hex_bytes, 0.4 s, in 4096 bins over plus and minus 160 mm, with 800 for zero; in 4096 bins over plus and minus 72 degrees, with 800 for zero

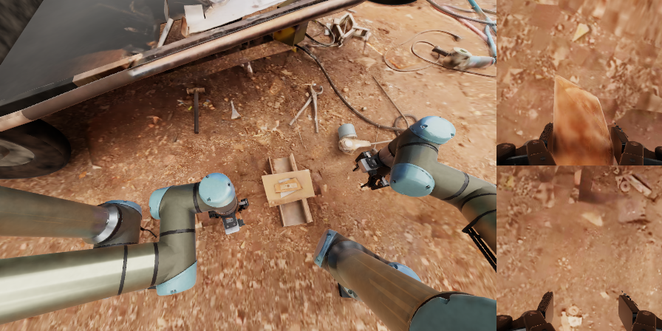R 438 647 246, 0 100 0, -23 0 97, 66. L -80 672 115, 0 100 0, -95 0 -31, 58. Camera 759, -2 90 43, 100 2 0

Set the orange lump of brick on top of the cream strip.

80080080080080080040B7363B37AE7FB7F9C27CCD
